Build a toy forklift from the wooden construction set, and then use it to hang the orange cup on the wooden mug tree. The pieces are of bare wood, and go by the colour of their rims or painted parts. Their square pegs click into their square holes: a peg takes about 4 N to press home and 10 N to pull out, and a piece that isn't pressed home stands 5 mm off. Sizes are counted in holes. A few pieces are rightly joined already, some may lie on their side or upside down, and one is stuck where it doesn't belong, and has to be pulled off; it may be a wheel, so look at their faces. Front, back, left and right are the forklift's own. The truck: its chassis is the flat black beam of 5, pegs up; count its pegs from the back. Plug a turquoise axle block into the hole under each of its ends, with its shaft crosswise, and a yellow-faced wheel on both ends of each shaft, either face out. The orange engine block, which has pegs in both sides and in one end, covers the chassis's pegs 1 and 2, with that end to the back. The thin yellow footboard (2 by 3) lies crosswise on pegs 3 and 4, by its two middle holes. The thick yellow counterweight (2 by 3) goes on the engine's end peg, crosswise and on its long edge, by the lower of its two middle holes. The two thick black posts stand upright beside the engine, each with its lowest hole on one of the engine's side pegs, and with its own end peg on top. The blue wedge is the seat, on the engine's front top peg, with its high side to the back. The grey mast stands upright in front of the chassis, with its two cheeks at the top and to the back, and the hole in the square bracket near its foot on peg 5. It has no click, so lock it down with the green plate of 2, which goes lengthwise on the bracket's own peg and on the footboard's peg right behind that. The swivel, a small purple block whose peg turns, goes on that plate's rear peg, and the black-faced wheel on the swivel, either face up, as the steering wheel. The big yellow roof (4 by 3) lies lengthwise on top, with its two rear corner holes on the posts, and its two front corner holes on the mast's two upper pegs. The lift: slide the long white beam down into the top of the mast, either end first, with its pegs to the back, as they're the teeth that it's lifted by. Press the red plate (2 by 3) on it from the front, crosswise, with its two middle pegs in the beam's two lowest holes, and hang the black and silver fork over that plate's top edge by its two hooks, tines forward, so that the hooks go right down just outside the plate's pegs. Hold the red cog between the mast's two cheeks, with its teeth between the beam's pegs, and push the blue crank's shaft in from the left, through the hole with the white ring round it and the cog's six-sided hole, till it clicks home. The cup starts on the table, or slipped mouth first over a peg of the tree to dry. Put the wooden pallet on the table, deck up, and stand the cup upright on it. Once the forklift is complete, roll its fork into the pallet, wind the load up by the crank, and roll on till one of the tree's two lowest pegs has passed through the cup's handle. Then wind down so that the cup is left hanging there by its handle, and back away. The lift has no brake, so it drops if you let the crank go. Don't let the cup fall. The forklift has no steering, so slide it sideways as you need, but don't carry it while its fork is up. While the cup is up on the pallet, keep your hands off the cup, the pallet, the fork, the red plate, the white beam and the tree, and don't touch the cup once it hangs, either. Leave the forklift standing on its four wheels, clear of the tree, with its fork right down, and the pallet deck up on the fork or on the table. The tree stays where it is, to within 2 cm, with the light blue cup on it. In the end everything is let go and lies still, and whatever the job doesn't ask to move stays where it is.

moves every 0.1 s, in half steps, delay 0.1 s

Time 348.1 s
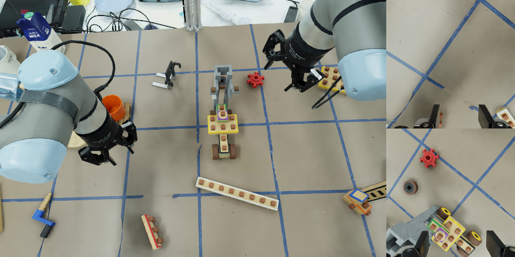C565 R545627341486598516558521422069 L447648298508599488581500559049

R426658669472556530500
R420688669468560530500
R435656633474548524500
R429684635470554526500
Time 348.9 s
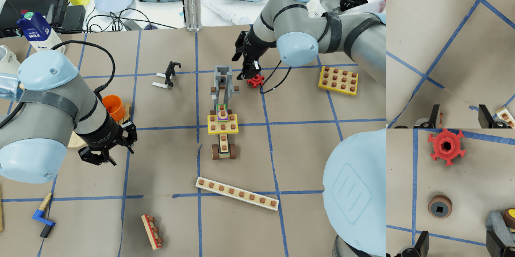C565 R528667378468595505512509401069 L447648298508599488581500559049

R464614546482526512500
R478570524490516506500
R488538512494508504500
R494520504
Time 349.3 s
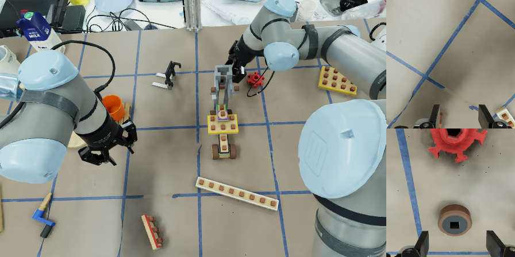C565 R523683385463593501499501400069 L447648298508599488581500559049

R498510502
R500506500
R500504500
hold
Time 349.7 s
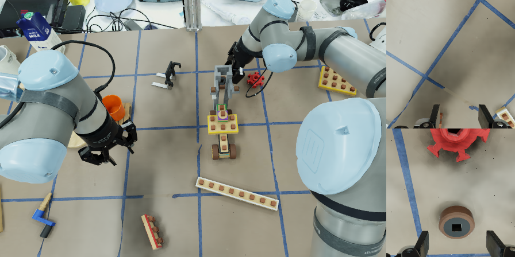C565 R522685386463593501498500400069 L447648298508599488581500559049

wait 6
R498506500
R496514500
R494520500
R492526498
R490528498
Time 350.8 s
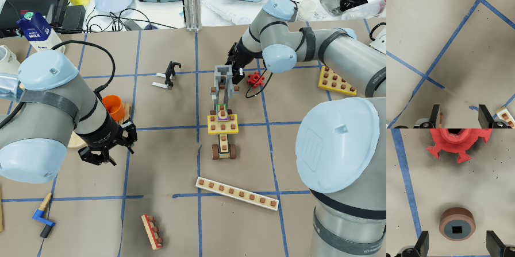C565 R522686386462593501498500400069 L447648298508599488581500559049

R492524498
R492522498
R492520498
R492520498
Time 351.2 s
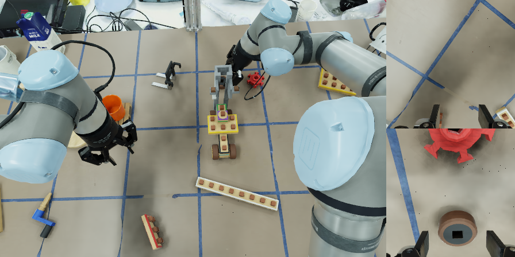C565 R521688386462593501498500400069 L447648298508599488581500559049

R492518498
R492518498
R492516498
R492516498
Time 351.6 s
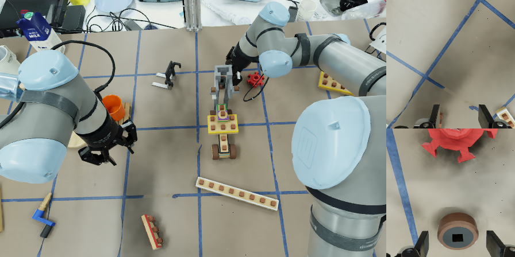C565 R521690386462593501498500400069 L447648298508599488581500559049

R492514498
R494514498
R494512498
R494512498
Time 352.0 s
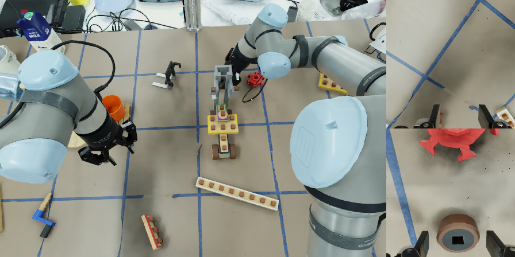C565 R520692386462593501498500400069 L447648298508599488581500559049

R494512498
R494510498
R494510498
R496510498
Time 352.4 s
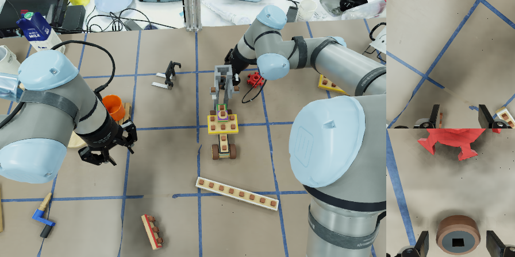C565 R519693386462593501498500400069 L447648298508599488581500559049

R496510498
R496512498
R494512498
R494510498
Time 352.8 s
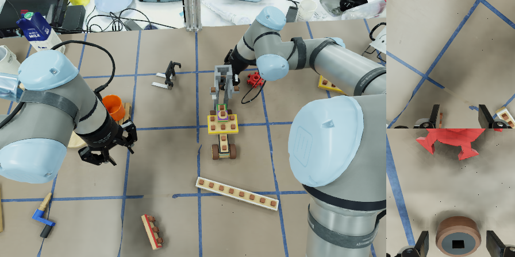C565 R519694386462593501498500400069 L447648298508599488581500559049

R496508498
R496506498
R498504498
R498504500
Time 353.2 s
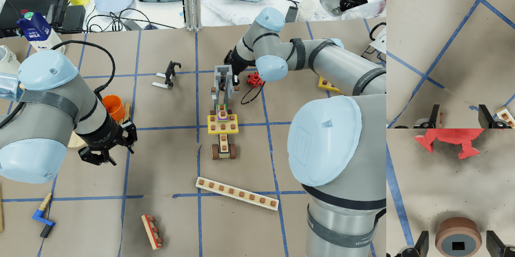C565 R519694386462593501498500400069 L447648298508599488581500559049

hold
hold
hold
hold
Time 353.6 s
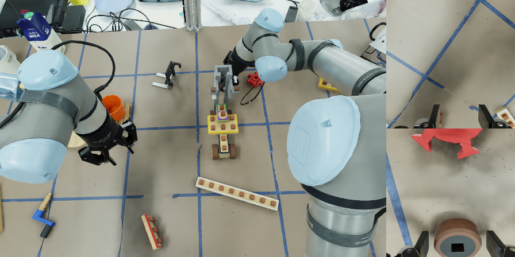C565 R519695385462593500498500400069 L447648298508599488581500559049

hold
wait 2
R500498500500500500460
R500500498500500500460
R500500498500500500460
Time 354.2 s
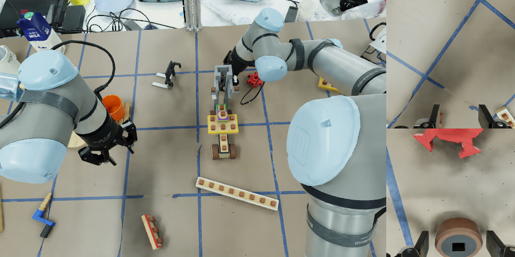C565 R518695386462593501498500400069 L447648298508599488581500559049

hold
R500500498500500500460
R500500500500500500460
R500500500500500500460
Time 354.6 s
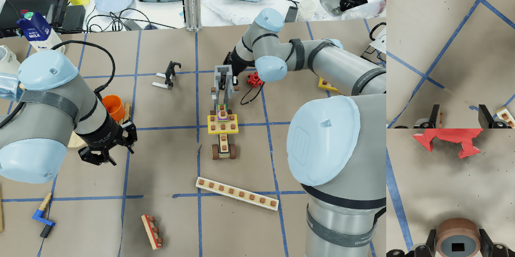C565 R518695386462593501498500400052 L447648298508599488581500559049

R500500500500500500460
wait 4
R500464500
R502428500
R502428500
R502438502
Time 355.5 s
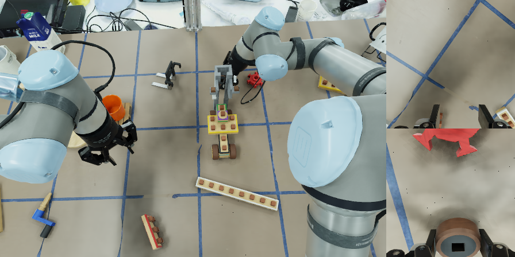C565 R519692385462593500498499400052 L447648298508599488581500559049

R502460502
R500478502
R500488502
hold
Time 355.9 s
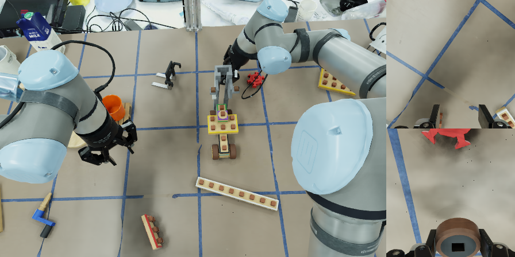C565 R519686385462593500498500400052 L447648298508599488581500559049

hold
R500506500
R500508500
R500508500
R500508500
